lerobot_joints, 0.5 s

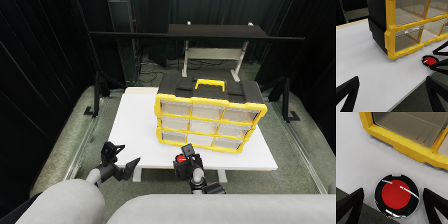R joints 35 13 -21 -111 -15 18 -6, 427 -6 24, 76 36 -54, 43 -90 0, 74. L joints 41 70 1 -121 35 -21 -17, 394 203 134, 75 -61 -26, -63 -77 0, 84. Torso joints 627. Camera 64 58 704, 70 0 -72, 0 -100 0
{"right_j1.pos": 35.2, "right_j2.pos": 12.6, "right_j3.pos": -21.2, "right_j4.pos": -111.3, "right_j5.pos": -14.6, "right_j6.pos": 18.3, "right_j7.pos": -6.0, "right_grip.pos": 83, "left_j1.pos": 40.5, "left_j2.pos": 69.5, "left_j3.pos": 1.3, "left_j4.pos": -121.4, "left_j5.pos": 34.7, "left_j6.pos": -20.9, "left_j7.pos": -16.7, "left_grip.pos": 94, "t1.pos": 627.3}

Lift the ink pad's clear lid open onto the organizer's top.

{"right_j1.pos": 34.7, "right_j2.pos": 11.8, "right_j3.pos": -21.0, "right_j4.pos": -110.1, "right_j5.pos": -14.7, "right_j6.pos": 17.8, "right_j7.pos": -5.9, "right_grip.pos": 82, "left_j1.pos": 40.5, "left_j2.pos": 69.5, "left_j3.pos": 1.3, "left_j4.pos": -121.4, "left_j5.pos": 34.7, "left_j6.pos": -20.9, "left_j7.pos": -16.7, "left_grip.pos": 95, "t1.pos": 627.3}
